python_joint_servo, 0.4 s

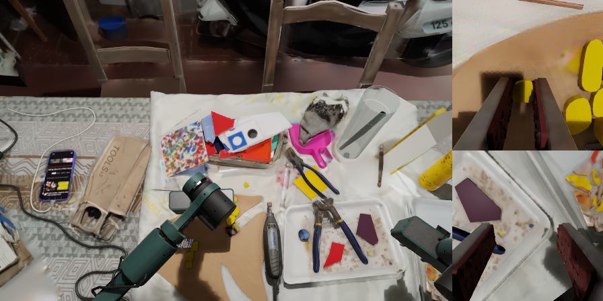R joints 128 -93 51 104 8 -132 -97, 380 -312 130, 22 -16 -96, -66 -75 -3, 41. L joints -118 -105 132 -73 -3 97 -47, 511 170 22, 15 -1 -99, 4 -100 1, 12. Camera 231 101 848, 50 2 -87, 0 -100 -2
right.servo_j([2.238, -1.630, 0.883, 1.823, 0.141, -2.303, -1.698])
right.gripper.move(0.041)
left.servo_j([-2.057, -1.830, 2.302, -1.269, -0.049, 1.685, -0.816])
left.gripper.move(0.012)

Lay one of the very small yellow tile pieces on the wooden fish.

right.servo_j([2.200, -1.500, 0.826, 1.963, 0.181, -2.265, -1.881])
left.servo_j([-2.050, -1.830, 2.309, -1.266, -0.045, 1.679, -0.816])
left.gripper.move(0.000)
